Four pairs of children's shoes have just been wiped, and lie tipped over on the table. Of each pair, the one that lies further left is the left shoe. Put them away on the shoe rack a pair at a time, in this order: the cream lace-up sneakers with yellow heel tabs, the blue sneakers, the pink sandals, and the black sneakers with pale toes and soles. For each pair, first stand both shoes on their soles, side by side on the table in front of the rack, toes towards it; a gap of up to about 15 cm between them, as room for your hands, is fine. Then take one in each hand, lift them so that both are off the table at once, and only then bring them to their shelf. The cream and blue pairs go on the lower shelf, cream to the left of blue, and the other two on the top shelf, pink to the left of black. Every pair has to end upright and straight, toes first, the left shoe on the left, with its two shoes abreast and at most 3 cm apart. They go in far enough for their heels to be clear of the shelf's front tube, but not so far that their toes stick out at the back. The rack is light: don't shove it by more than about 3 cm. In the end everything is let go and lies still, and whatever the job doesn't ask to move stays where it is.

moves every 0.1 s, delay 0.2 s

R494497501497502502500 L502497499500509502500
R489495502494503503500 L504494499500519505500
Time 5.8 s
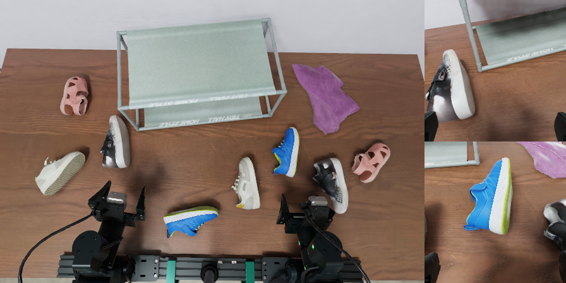C574 R563685264502547588600500498092 L442677269512532594598509485091

R468491504484500504500 L484492503497522509500
R453482507480498504500 L469483508498526513500
R440480509475495502500 L449480512496526515500
R437483510473494501500 L438484516493526517500
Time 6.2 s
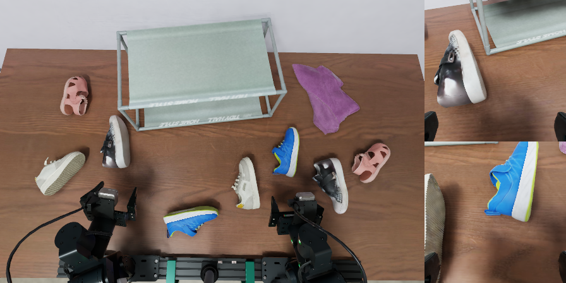C574 R553688263493562578600501508092 L433682269512545589598507483091

R451485510479496500500 L430490516490525517500
R463488508486497501500 L424494515488523517500
R476490505492498501500 L420496513487523517500
R481489505496498502500 L418500511485521517500
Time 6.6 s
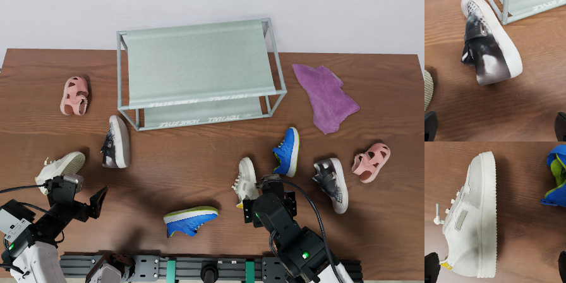C574 R535686265491584553599500517092 L412684272527564571594497466091

R488490504 L420501510484520517500
R491491504 L423502509483519515500
R493491504 L436500508487516512500
R493491504 L447500508490513510500
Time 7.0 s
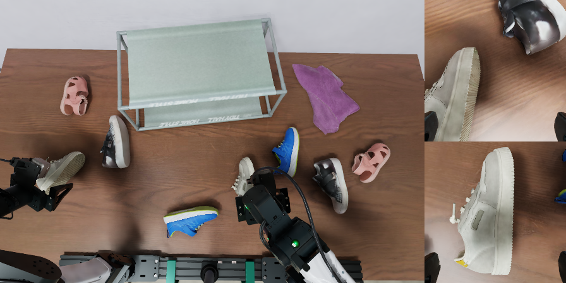C574 R532686265491588547598500519092 L388685276536579550586494449091

R494491504 L467497505495508506500
R494491504 L479495505499505504500
R495493503 L489495503501502502500
R497497501 L492495504502501502500
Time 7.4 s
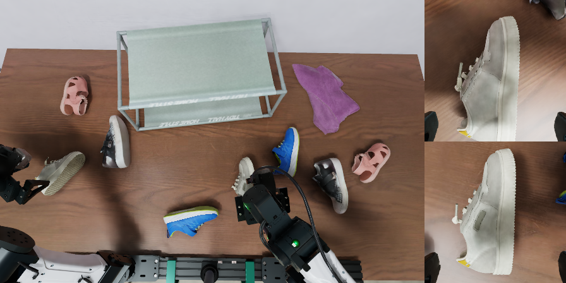C574 R531685266490587547598501519092 L374686278536586535579491440091

R498499501 L493496503
L494496503
L494496503
L494496503
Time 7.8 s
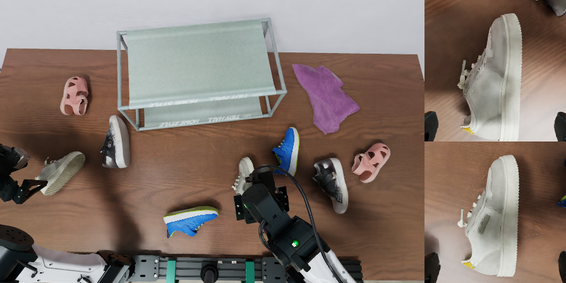C574 R530684266489587548598502519092 L373685278536587534579491439091

L495497502
L497498502
L499499501
hold
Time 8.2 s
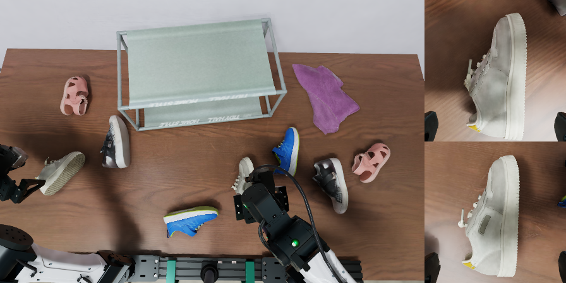C574 R530684266489587548598502519092 L371685279535587535579493439091

hold
hold
R502506495500501499500 L503506497500500498500
R505512491500502499500 L505513492498500497500
R506525486499503499500 L504525487498499497500
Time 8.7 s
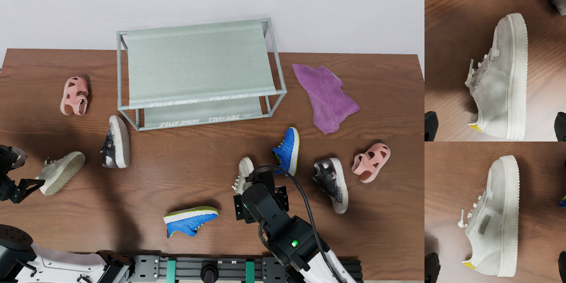C574 R530684266489587548598502519092 L371685279535587535579493439091

R509537482499503498500 L504536483498499496500
R510548484497502495500 L505542487498498497500
R511552488496502494500 L508544491498498497500
R512550498497503493500 L516542501498500497500
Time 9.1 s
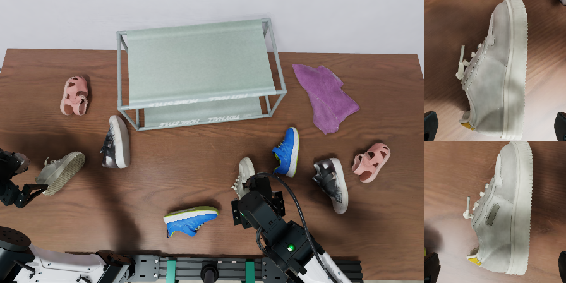C574 R528690263486587548598504520092 L371691276536587535580492440091

R514548504497503494500 L522540509497501496500
R514537507498503495500 L521532510498501497500
R515531505498503495500 L520526509498501497500
R513522500498501495500 L515517504498499497500
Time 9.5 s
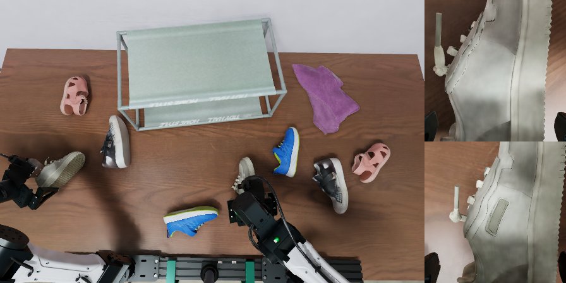C574 R527702264487587547598504519092 L372703276535587536579493440091

R513518497498501495500 L511512502498499498500
R513514495498501496465 L511509501498499498465
R513513495498501496465 L511508500498499498465
R509508496499500497472 L505505499499498498472
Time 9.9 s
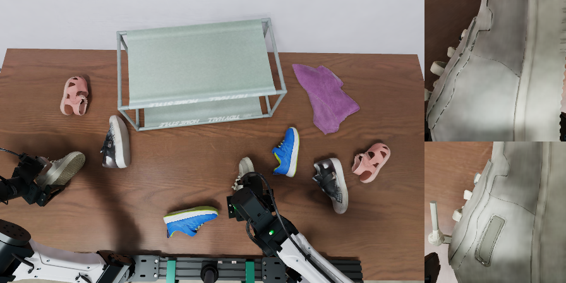C574 R527706267488587548598504517082 L374707278535587535579493439082

R504504497500498498483 L499502499499498500481
R504504498500498497485 L499502499499498500484
R505504498500499498486 L500502500499498500484
R503495502502499499486 L498494502500498501485
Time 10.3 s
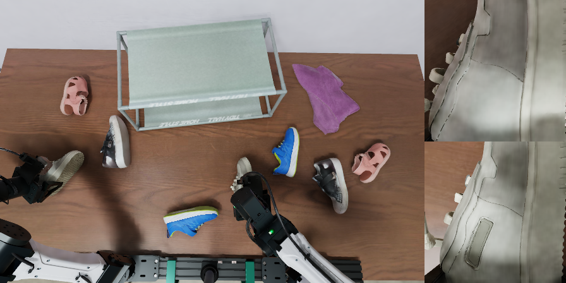C574 R527706267488587548598504517058 L374707278535587536579493439061

R501487504503499500490 L495486504501498503490
R502479502502499499490 L496479503500498502490
R502471502502499499490 L499472501500498500490
R501470504 L500470501
R501473504503500500490 L499469502
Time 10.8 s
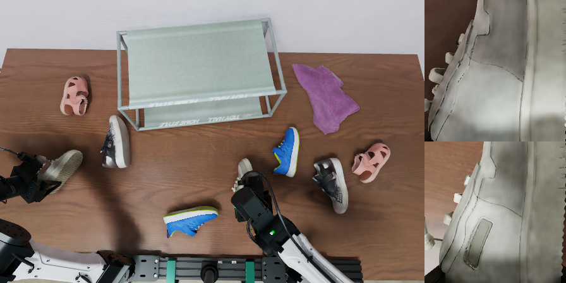C574 R528704266490588546598502517058 L374706278536587535579492439060

R501482504 L497473503502499504490
R501489504503500500490 L497477503502499504490
R501493504503500500490 L496482503502498504490
R502494503503500500490 L497484502502498504490
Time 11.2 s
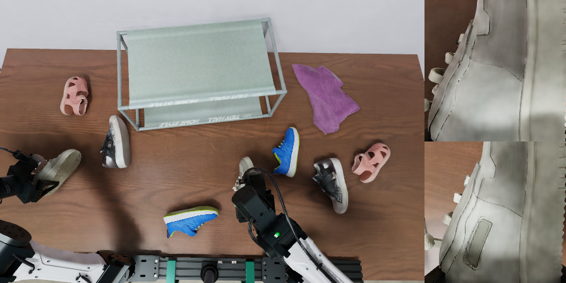C574 R528698266490589545598502517058 L374701278538586534579489439060

R502494503503500500490 L498485502502499504490
R501494503503500500490 L498485502502499504490
R502495503 L498487502501499503490
R502497503 L499493501
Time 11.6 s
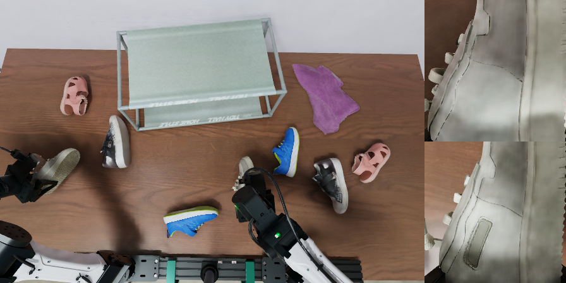C574 R527697266489588546598503517058 L374700278537586534579491439060

R502498503 L500498501
R502498502
R501498502
R501499502
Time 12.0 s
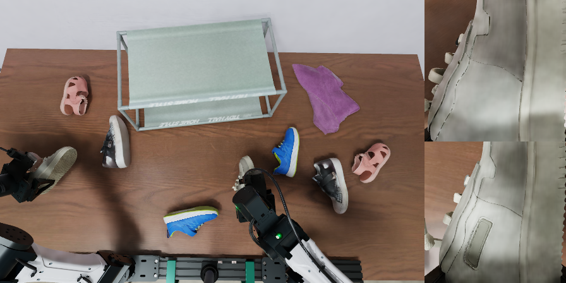C574 R528696266489588547598502518058 L373697278535587536580493440060

hold
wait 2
R490507498493494508504 L499500500501500500504
R480513496487489515500 L499499500
R462510508483483533500 L500499501
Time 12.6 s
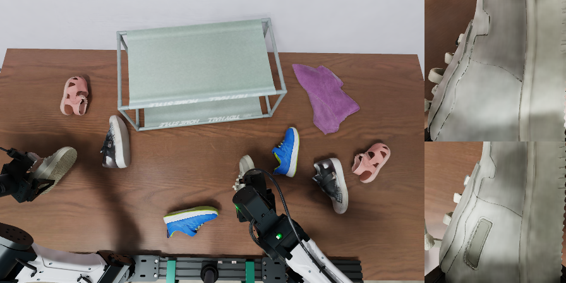C574 R528696267489587548598502518058 L373697278535587535580492440060

R447504518480479547500
R442498532478479556500 L506501499500499499500
R438494537477478561500 L512503497500499497500
R447500534479481553500 L519501497501497495500
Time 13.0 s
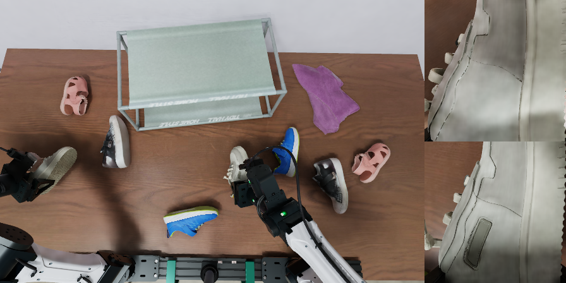C574 R520698277460584537591533523058 L373697278534587535580493440060

R457505525481484543500 L526502497502496493500
R472510511485488529500 L545496499505493492500
R483514503490493518500 L562490500508491492500
R492517491492495510500 L579485498510489491500
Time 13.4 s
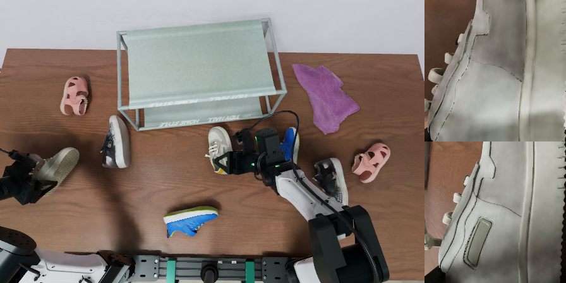C574 R507702295423561519564572525058 L378696277535586538581492443060

R498523483491497505500 L585483497510486490500
R500523482490498503500 L582492493507482493500
R501523482491498501500 L576500491503479496500
R502520483492498501514 L557510493501470506500
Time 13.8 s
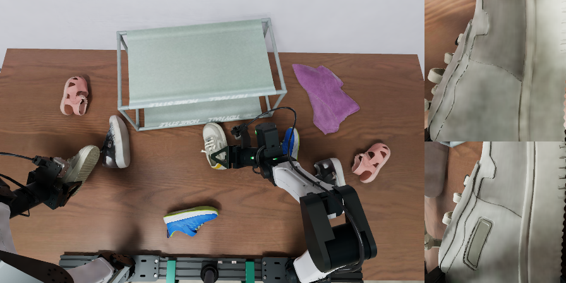C574 R504703297416552516555579526058 L400689276529581551586501449060

R503516484494498501512 L537518495499462516500
R507509484496497501510 L522518500502454523500
R511502484498496502500 L511516504506447528500
R523495486499498500511 L513514512508445526500
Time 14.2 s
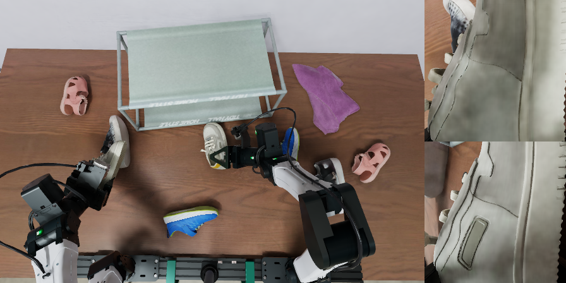C574 R504704298416552516554580526070 L424686278508575566590523463060

R531487490501499499509 L519509520511446526500
R541486486505506490511 L531513524510448526500
R549487482508512482507 L539509529512450525500
R558484473514521468500 L534507527513454526500
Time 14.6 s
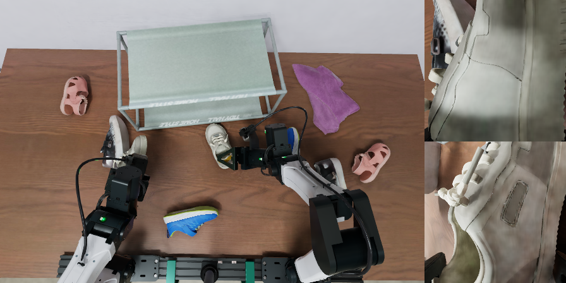C574 R513702296419556517559577523083 L440694282471575559589544487060

R567485468518529457500 L532511525510459526500
R571479464521532450500 L524514521508471522500
R572476463520534448500 L517519517506482518500
R561480469515529457500 L503518507503493514500
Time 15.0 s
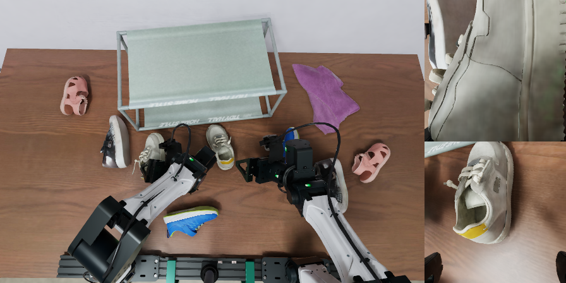C574 R530690289447572545584549522088 L454700286428563528567573509060

R551483476511524466500 L496521502501499512500
R533498483503516479500 L493517499500502510500
R517504490500509489500 L493516500499503509500
R507507495498505496500 L494515500499502507514
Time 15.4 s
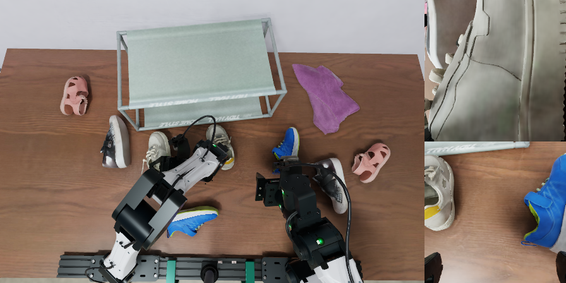C574 R544679278491574567600507506088 L457704288419555520558580517060

R502508495498502499500 L494515499498502507506
R499507495 L499512502500502505506
R498508495497500501500 L503508505503501503500
R498509495496500501500 L511504502503501503509
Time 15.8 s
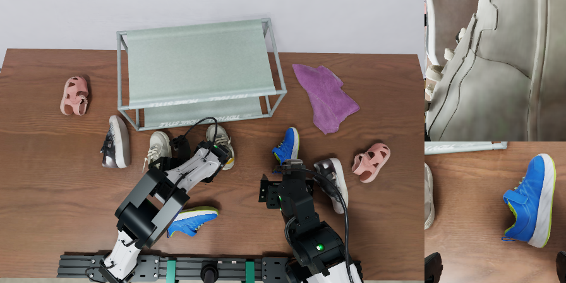C574 R547678277500573568600499501088 L457705288418553520557581517069

R498509495496500501500 L518500498502501504507
R498509496497500501500 L523491493501504503512
R498508497497500501500 L524485492501505502509
R497517495495500500500 L513485486503511497507
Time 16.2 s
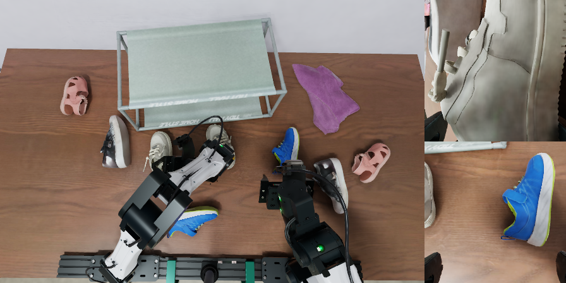C574 R548678277500573568600499501088 L462702288419554521558580518079

R497525493494500498500 L503486483506516492500
R491526494496499497500 L491488478512521482500
R487524496498499496500 L485493476516525475500
R468519504505495497500 L484493478521523471500
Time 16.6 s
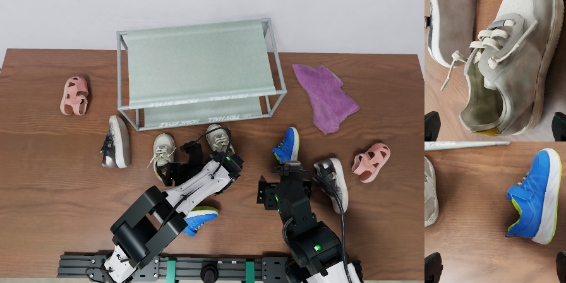C574 R546681276499575566600500502088 L468698284429562534570569519087

R452519510510493498500 L484494480523521470500
R443519511512491499500 L488496484520515475500
R443521511511491499500 L490499486516511481500
R458518509509493500500 L491506491510506491500
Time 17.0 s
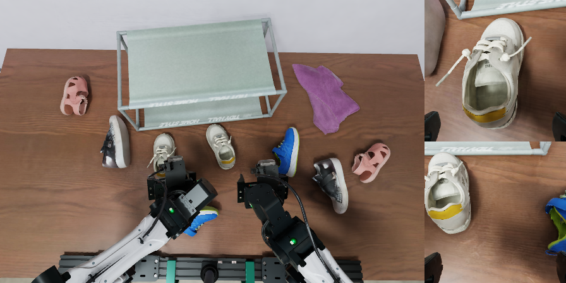C574 R529684280490568572599501513088 L468691279475568569597518517087

R472516507506495500500 L488510494505502499500
R491513502502499498500 L487514496500499505500
R501512498500500496500 L488514497499498507500
R505508498500501496500 L488514497499498507500
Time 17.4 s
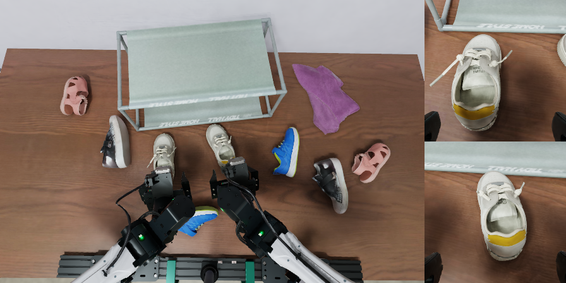C574 R512688284480559578597503523088 L469687277495560580599495510087

R505507498500500497500 L488514497499498507500
R505507498500500497500 L488514497499498507500
R505508498500500497500 L488514498499498507500
R505507498 L489511498499498506500
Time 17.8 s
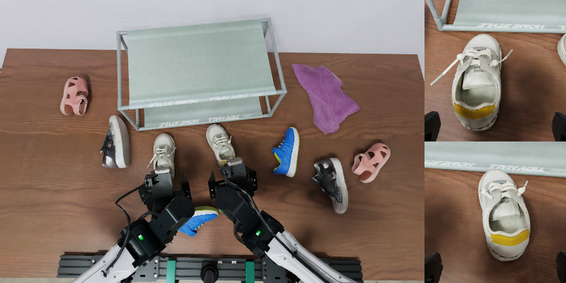C574 R511688284480559578597502523088 L468688277495560580599496510087

R503506498 L492507500499498505500
R501502499 L495502500500499503500
L497501500
hold
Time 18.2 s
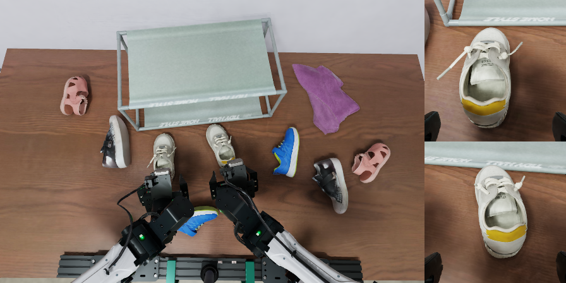C574 R512690283482560578597501522088 L466691277491561579599500511087

hold
hold
hold
R505511502498494498500 L498508501498501502500
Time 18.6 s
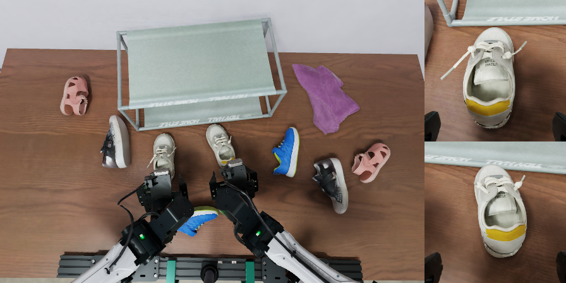C574 R513690283482560578597500523088 L465691277490560579599502511087

R511523504497488495500 L496516501496502504500
R512534512500485496500 L494528504496503505500
R508538518504484499500 L493536507496504505500
R502539518506488501500 L493540510497504504500
R498540515505493501500 L493542511497505503500
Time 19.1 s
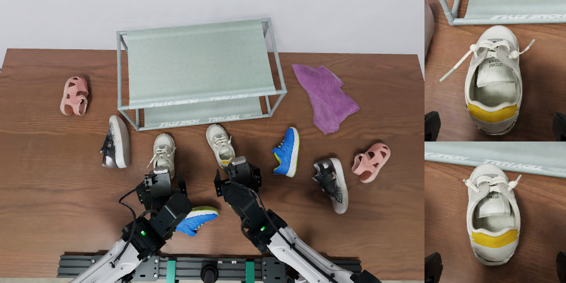C574 R516695288476555580596499529088 L463695279488559580599503512087

R492530516505496502500 L496537511498504502500
R490521520505498503500 L498533509499504502500
R492512518504498503500 L502524507499504501500
R492506518503498504500 L502519505499503501500
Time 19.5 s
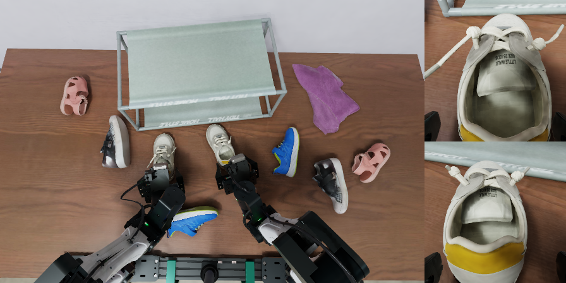C574 R515706294471546584594498534088 L461706285488556582599503513087

R493499514503498504493 L503511503499503500493
R493497511502499503493 L504507500498502500493
R494495509502499503465 L504505499498502499465
R494495509502499503469 L504504500499502499469
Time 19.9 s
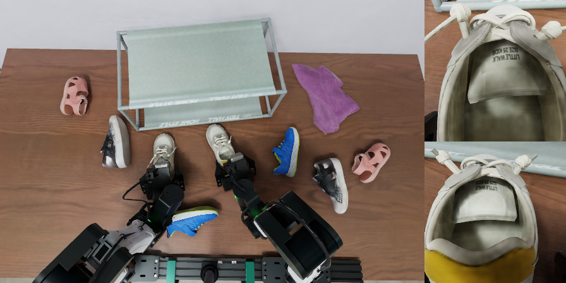C574 R514710297470543585594498534083 L460711287488555583599504512083

R494495509501499503486 L504504500499502499486
R495495509501499502493 L504503499498502499491
R495490508502499503493 L505499501500502498491
R496486507503499504493 L507493503502502496492
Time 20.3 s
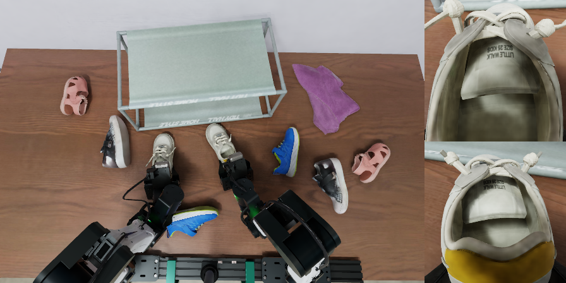C574 R513710297469543585594499535057 L460711287488555583599504512059

R495482504503499503490 L508484505502501496490
R495476502503499502490 L509474506503501495490
R494470500502498502504 L508469506503501496490
R493466499503498502500 L507465507505500496490
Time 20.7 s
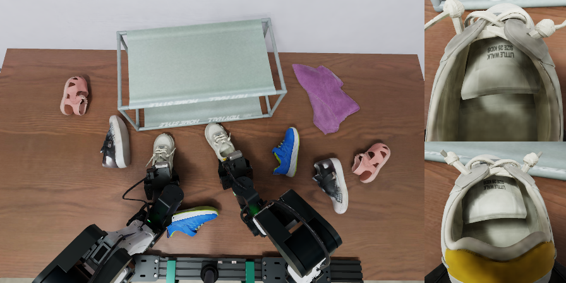C574 R513709298468544584593500536057 L460710286489556582599504511059

R493470500503498503500 L508468510506500495490
R494477501503499503500 L508473511506499496490
R494484502503499503500 L508479511505499496490
R494485502503499503500 L507481511506499496490
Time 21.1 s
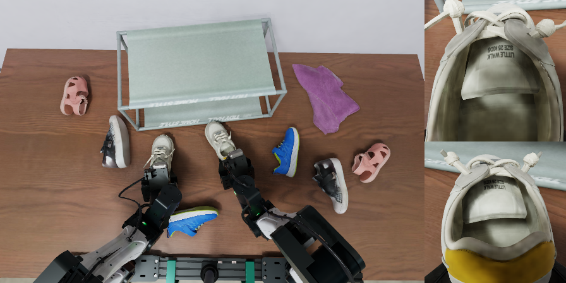C574 R513704297468545583593499536057 L460706284489558580599505509059

R494485502504499503500 L508480512507499496490
R494485503504499503500 L507480512506499496490
R494487502503499503500 L506483510506499496490
R495491502502499502500 L503489506504499498490
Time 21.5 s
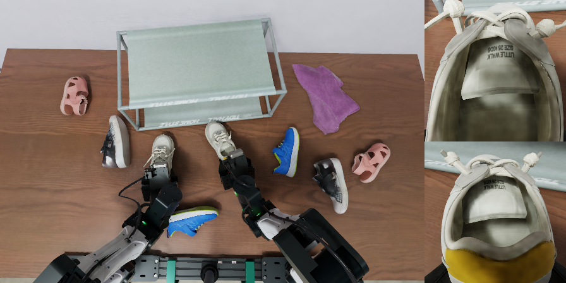C574 R513703297468545583593499536057 L461705285490558581599504509059

R496494501 L500497502
R498498501 L499498501
L500498501
hold
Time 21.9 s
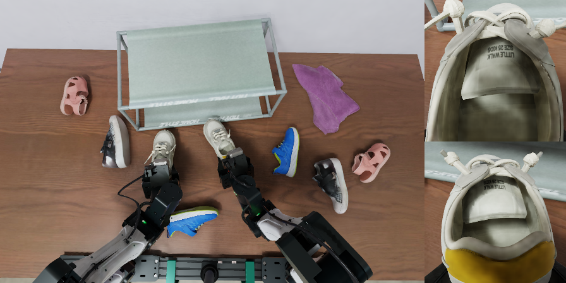C574 R512701298467542584593500537057 L462702287491555583600502509059

hold
hold
hold
hold
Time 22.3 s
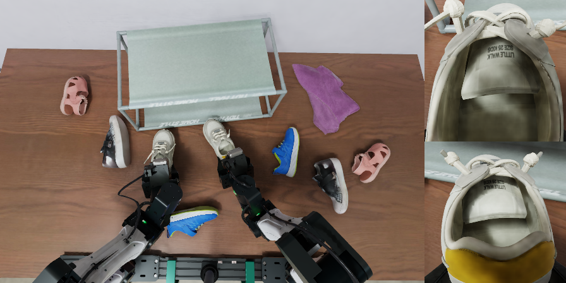C574 R512700298467542584593500537057 L462701287490555583599502510059

L498504506500498502504
L496507513500496505500
L496508531502496507500
L493508545504496507500
L492507557505499507500
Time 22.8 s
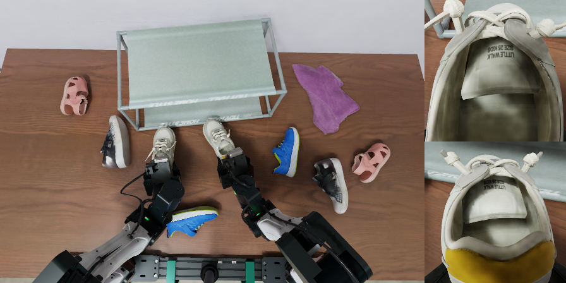C574 R512700298467542584593500537057 L462701291488553584599501513059

L492510561505502508500
L493511563505504507500
L494513563504505506500
L495513560504505505500
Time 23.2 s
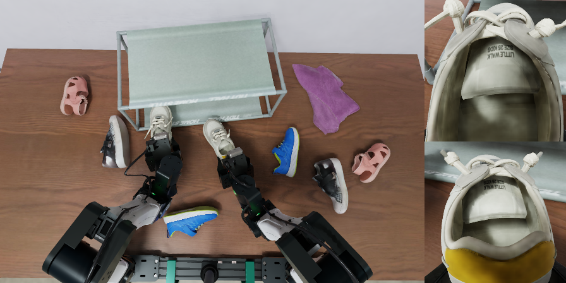C574 R512700298467542584593500537057 L460700312482541589598500520059

L496512558504505504500
L498516546500505503500
L500520536497505502500
L501525522493505501500
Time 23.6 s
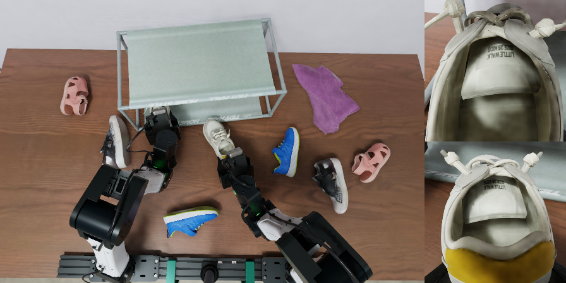C574 R512700298467542584593500537057 L457701334480532592598499521059

L502531512490504500500
L501530504490504500500
L501527500491503500500
L501521499493503500507
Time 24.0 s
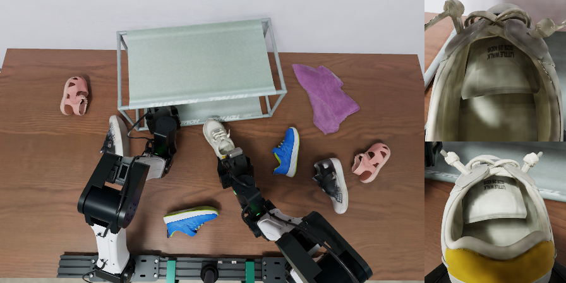C574 R512700298467542584593500537057 L457705342480535591598500521059

L501517499495503500500
L501513495496503500514
L501512492495503500513
L505509483495503500507
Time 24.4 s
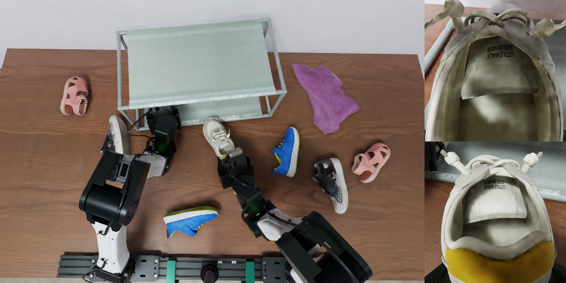C574 R512700298467542584593500537057 L457707342481538590598501520062

L509506475496503500500
L509502457496503500500
L510498444496503500500
L514496432495508500500
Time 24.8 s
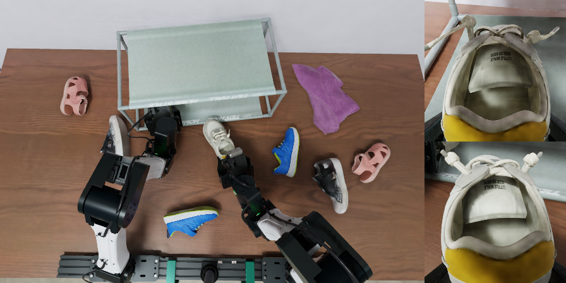C574 R512700298467542584593500537057 L457707339481539590598502520071

L517495426495512500500
L523494420491526501500
L528492417487538503500
L526489415484549508507
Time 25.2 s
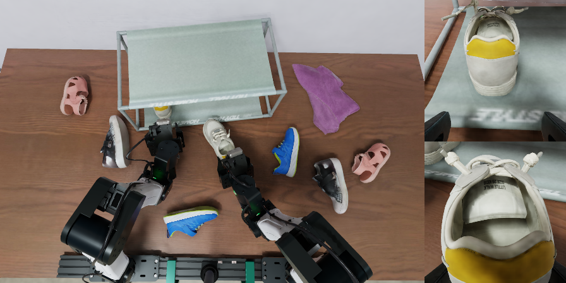C574 R512700298467542584593500537057 L462702319489541591599501512071

L527487414483557512507
R497504498499501499500 L527482416485560516508
R493508495 L528477419489560517505
R491505497500506500500 L530480418490560519506
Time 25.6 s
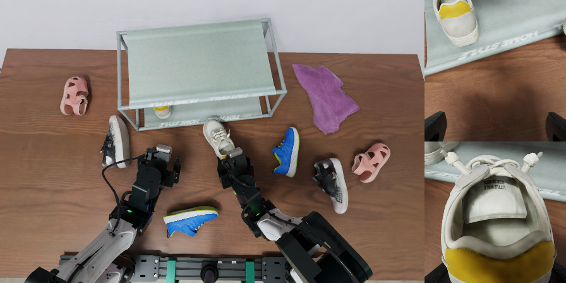C574 R512700298467543584593500537057 L465694292519558579596508472079

R493503501501512500500 L530478420492559520500
R479498504504521502500 L525480422494554520506
R465496504506529503500 L520483422494550520500
R452500508507530502500 L513488439495538516500
